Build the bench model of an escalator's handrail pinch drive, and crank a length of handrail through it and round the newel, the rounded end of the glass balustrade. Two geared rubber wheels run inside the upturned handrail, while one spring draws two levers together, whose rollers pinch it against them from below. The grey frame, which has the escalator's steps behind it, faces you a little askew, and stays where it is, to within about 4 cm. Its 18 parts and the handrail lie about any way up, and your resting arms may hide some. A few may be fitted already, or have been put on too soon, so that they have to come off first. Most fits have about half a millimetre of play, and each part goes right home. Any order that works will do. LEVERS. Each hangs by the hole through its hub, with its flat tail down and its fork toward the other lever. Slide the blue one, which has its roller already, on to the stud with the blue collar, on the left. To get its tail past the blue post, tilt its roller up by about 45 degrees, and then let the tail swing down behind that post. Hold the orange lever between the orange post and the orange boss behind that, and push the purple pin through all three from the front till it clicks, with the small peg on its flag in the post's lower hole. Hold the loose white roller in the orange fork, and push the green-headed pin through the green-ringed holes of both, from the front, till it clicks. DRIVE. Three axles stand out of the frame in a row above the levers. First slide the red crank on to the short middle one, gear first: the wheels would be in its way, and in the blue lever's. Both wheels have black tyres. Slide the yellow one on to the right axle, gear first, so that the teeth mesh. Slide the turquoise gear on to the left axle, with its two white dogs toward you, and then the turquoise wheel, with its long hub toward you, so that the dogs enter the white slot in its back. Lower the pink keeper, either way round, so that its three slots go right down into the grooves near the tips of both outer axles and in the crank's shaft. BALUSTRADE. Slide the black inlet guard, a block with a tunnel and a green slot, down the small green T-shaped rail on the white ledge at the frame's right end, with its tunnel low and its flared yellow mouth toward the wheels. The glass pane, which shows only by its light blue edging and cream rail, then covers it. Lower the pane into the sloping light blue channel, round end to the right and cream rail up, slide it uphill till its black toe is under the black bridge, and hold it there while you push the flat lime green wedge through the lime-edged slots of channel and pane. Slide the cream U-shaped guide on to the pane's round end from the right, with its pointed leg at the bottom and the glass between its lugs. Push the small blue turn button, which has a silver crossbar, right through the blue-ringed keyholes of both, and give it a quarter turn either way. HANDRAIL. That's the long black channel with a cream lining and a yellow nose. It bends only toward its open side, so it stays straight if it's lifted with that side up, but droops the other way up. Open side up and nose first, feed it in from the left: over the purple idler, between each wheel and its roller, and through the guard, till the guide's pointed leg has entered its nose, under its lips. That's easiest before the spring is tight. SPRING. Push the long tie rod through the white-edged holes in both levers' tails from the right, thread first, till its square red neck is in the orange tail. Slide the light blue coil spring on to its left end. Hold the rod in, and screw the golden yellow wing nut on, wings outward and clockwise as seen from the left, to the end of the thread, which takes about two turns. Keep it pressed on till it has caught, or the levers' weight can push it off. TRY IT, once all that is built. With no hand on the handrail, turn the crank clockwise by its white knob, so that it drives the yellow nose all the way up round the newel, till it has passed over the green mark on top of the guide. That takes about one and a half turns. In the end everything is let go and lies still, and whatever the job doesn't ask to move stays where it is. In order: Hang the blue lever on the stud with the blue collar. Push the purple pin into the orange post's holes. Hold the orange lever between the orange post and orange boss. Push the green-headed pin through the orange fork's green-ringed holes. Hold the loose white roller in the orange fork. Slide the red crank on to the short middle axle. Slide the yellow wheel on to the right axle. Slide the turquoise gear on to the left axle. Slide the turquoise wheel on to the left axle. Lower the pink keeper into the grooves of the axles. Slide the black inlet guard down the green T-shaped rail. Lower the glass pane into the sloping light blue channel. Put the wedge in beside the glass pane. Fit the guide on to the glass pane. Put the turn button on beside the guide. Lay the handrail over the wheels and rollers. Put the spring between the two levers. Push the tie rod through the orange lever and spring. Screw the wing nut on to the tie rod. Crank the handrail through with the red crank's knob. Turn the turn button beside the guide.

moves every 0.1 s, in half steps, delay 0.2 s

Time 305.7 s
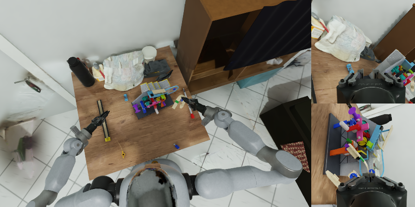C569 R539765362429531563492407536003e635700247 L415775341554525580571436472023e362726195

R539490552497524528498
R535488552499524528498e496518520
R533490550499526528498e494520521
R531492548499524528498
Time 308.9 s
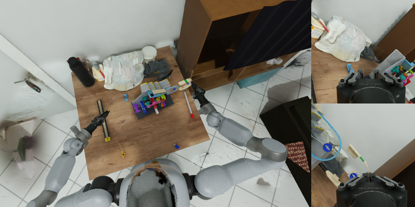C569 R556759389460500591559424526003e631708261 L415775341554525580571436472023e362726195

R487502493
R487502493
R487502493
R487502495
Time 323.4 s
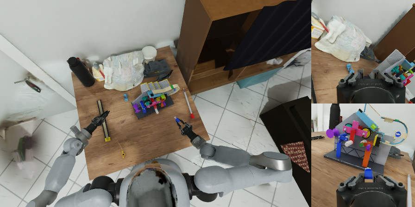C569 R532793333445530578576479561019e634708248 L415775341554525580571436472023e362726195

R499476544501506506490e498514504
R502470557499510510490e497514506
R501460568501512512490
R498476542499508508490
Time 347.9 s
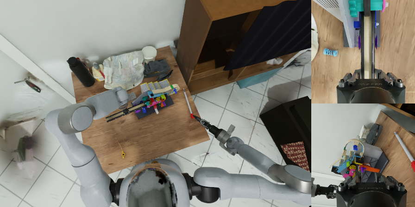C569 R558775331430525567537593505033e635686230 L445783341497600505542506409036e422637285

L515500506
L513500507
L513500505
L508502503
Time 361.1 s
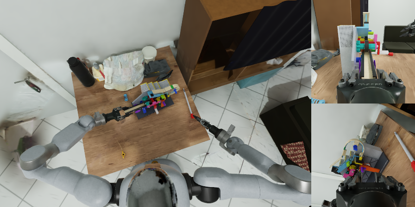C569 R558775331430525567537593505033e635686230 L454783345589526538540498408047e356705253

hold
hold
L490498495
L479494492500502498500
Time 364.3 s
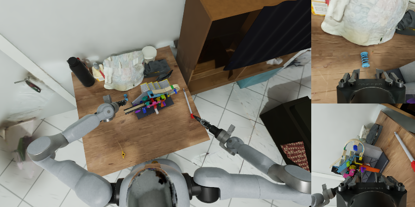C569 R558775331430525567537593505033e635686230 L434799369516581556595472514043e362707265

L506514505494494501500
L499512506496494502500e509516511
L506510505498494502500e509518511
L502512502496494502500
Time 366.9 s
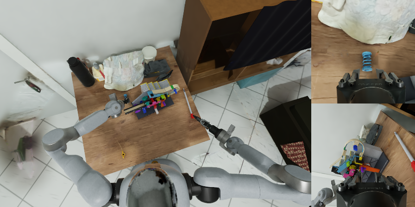C569 R558775331430525567537593505033e635686230 L437814377511584554593473524037e370715276

L498502498500500500474
L496502498498500502474
L496502498498500502474
Le498508496
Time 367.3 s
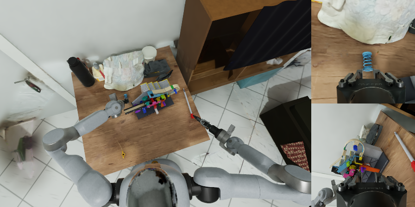C569 R558775331430525567537593505033e635686230 L437814377510584554593473524027e370715276

Le498508496
hold
hold
hold
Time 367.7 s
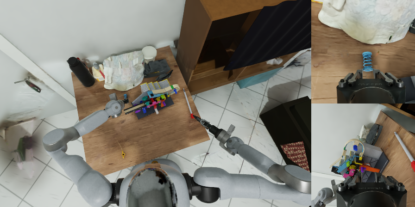C569 R558775331430525567537593505033e635686230 L437814377510584553594474524027e370716276

R481518512498500486489 L500488500
R459536522497500472489 L500472500
R455528525499498472492 L490446503505504494490
R467524523499498474500 L483424510509506489490
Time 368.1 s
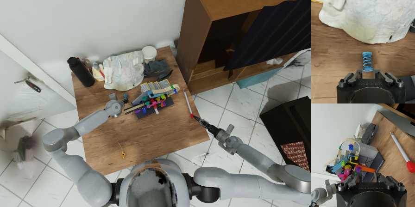C569 R557779332433532567545589503027e635686231 L437814376510585552594475524027e369715275

R482522522501498476500 L475426511509504489490
R484522522500496478500 L480430496510508485490
R489528525498496478500 L478434480512512481490e456490419
R491524527498496478500 L468438476514512481490e459492413
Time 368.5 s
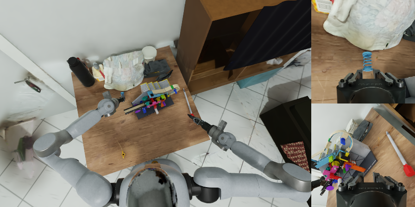C569 R552786337440545566562579502023e636691232 L433802376517582555592467520027e364711267

R495524528498494478500 L477440469512514483490
R497524528498494478500 L476438465514516485490
R503526528498494478500 L476436465516516486490
R505524527498494478500 L476438463513516487490
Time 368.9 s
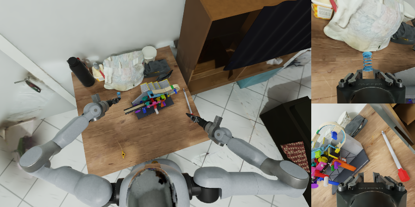C569 R551792341446556563574567503023e636697236 L427791369533574558589455508027e356708251

R509526529496494477500 L480440460513518489490
R507524529496492477500 L478438461515518492490
R513522528496490477500 L478438459517518492490
R515522526496490477500 L482436460517520492490
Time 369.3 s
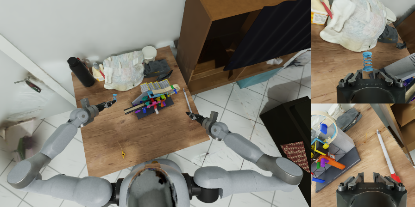C569 R552798346454567558584554505023e635704240 L422780361547566559584447493027e352703236

R517520526496492479500 L484442460515520494490
R520516522496490479500 L484442464517520496490
R524514521496488479500 L484446466517518496490
R522510518496490481500 L485452470514516498490
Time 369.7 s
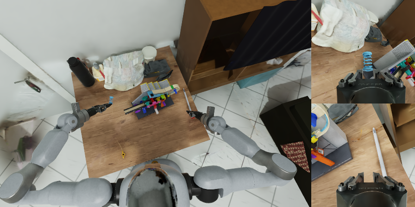C569 R555804350461576552591540510023e634710244 L419769351559556558579444475027e352699224

R515506514497494488500 L490466483510510499490
R513502507499494492500 L493470487508508499490
R518502502497494492500 L498472486508510499490
R518500500497496492500 L495474489510510501490
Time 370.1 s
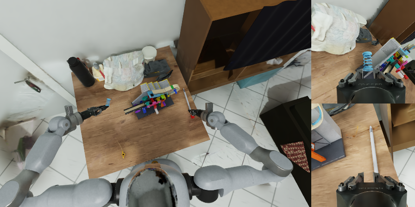C569 R559806352467581548594530515023e633713248 L417762345566551555574444463027e352698217

R514498503499496494500 L497478492508508501490
R510500501 L497478494508506499490
R510500503498498496500 L496480496506504501490
R510500499 L496484496506504501490
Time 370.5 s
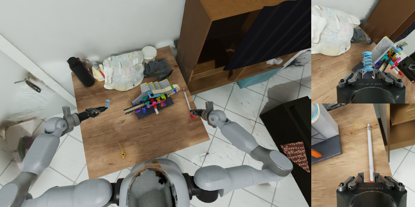C569 R562806352469584545595526518023e633713248 L416759342570548553571445456027e352697215

R510498503500498496500 L498482496506504501490
R510500501498496496500 L498484496506504501490
R508500501 L498486498504504500490
R504498502e501488506 L500488502
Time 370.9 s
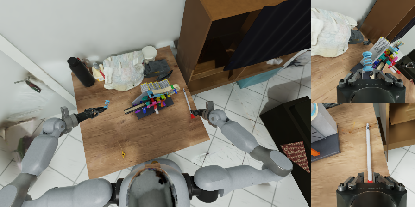C569 R564807351471585543595523520023e633713248 L416757340571547552570446453027e352697214

Re502488504 L498492504
L500492502
L502492502
L502492502
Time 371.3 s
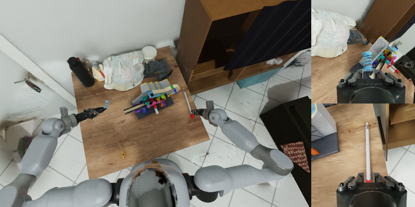C569 R564807352471586543595522520023e633711249 L415756339572546552569446452027e352697214

L502494502
hold
hold
hold
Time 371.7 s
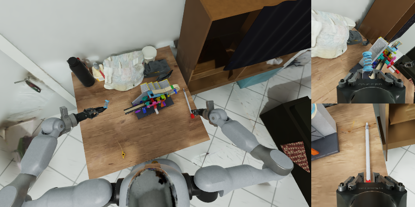C569 R564807352471586543595522520023e633712249 L416756340572546552569447451027e352697214

hold
R495514510500500498500
R492526517502500496500
R490530519
R495522510
R497518508
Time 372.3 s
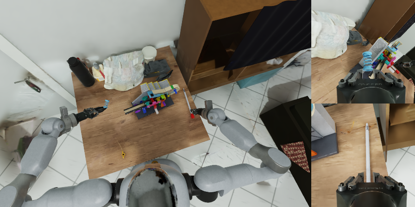C569 R563809354472585544596521521023e633714251 L416755340572546552569447451027e352697214

R497518508
R495518506e496500518
R495516506e496496518
R497512508
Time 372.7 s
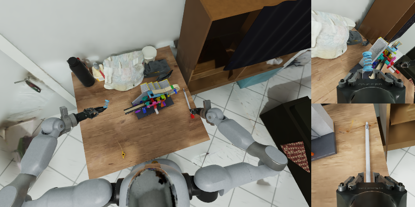C569 R562813356472586544596521520023e632716254 L416755340572546552569447451027e352697214

R497506506
R498508504
R495510506
R496510504
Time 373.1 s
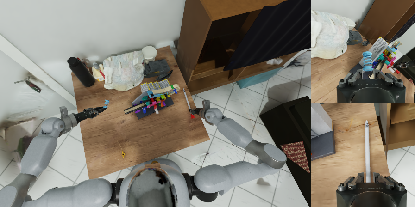C569 R562815356472586544596521520023e631716256 L416755340572546552569447451027e352697214

R498506502498500498477
R500504500500500498477e499492508
R500500502500500500486e499490506
R500500498500498500489
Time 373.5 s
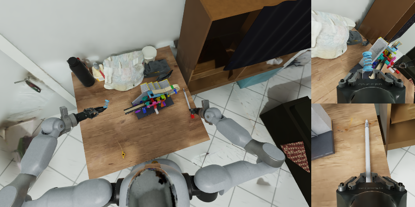C569 R561816357473586543596520520013e631716257 L416755340572546552569447451027e352697214

R502500500500500500489
R502500500500500500489
hold
hold
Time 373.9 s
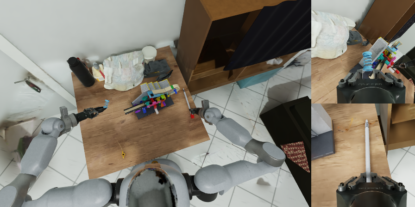C569 R561816357472586543596520521012e631715257 L416755340572546552569447451027e352697214

hold
hold
R500486500
R500470500
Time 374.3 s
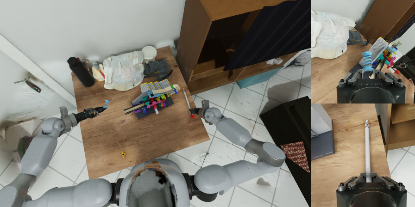C569 R561816357472586543596520521012e631715257 L416755340572546552569447451027e352697214

R517446510505496494490
R536428518509492491490
R534442520516488484490
R522466516521484476490
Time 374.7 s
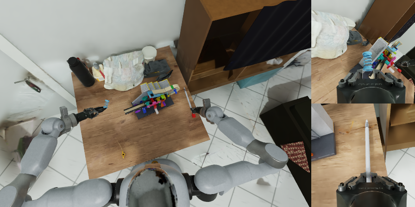C569 R565807358474586544596516524012e632712255 L416755340572546552569447451027e352697214

R505484507519480476490
R506488505519480476490
R504492504521480476490
R500496502520478478490
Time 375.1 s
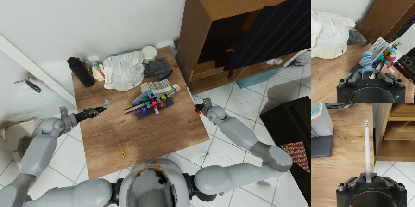C569 R570802361482583553594497535012e633710253 L416755340572546552569447451027e352697214

R500500500518478478490e502488500
R500500502518480478490e502488502
R497498506521480476490
R498498504520478478490
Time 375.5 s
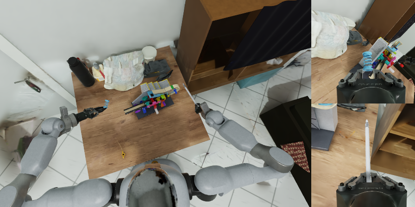C569 R571801363487577563585475547012e633708251 L416755340572546552569447451027e352697214

R496502502520478478490
R498506500518480478490
R494506501518478480490
R492506503520476480490
